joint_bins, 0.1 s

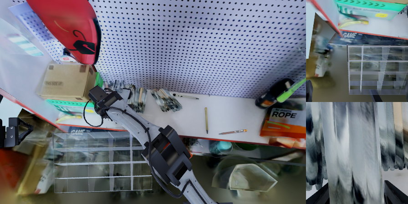R joints 43 140 123 -59 23 53, 431 85 47, 42 -13 -90, -22 -97 3, 55. L joints 34 84 103 -87 15 31, 266 358 297, 45 -1 -89, 0 -100 1, 98. Camera 108 -30 706, 48 -2 -88, -5 -100 0

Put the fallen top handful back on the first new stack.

130 124 122 129 129 130 145 128 128 128 128 128 128 255
